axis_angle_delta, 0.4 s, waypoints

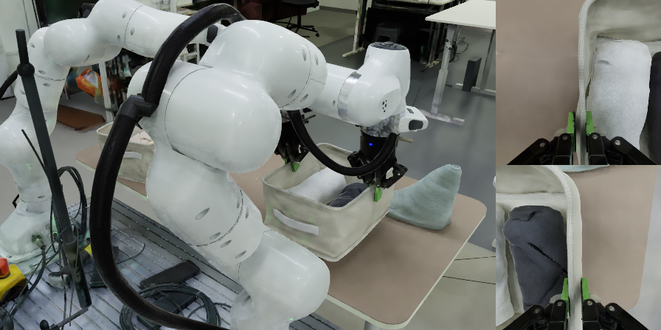R 381 -433 170, 12 0 -99, 2 -100 0, 13. L 376 -209 166, 33 1 -94, 4 -100 0, 13. Camera -498 -811 732, 67 57 -47, 65 -76 0

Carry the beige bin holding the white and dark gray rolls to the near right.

right position: -1.4 -4.2 -3.0; rotation: 0.28 -0.68 -0.68 0.4; gripper: 0.0
left position: -1.3 -4.4 -3.1; rotation: 0.50 0.81 -0.29 0.5; gripper: 0.0
